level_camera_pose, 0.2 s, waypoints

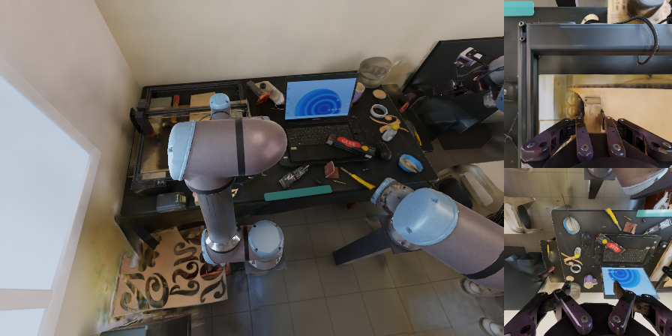R 668 538 609, -7 88 47, -99 -2 -11, 88. L -117 910 640, 0 100 0, -99 0 -12, 33. Camera 952, 1 87 50, 100 -1 0
R667634402493588547401498489088 L471727410500600500401500488033

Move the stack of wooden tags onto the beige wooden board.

L471730410500600500401500488005
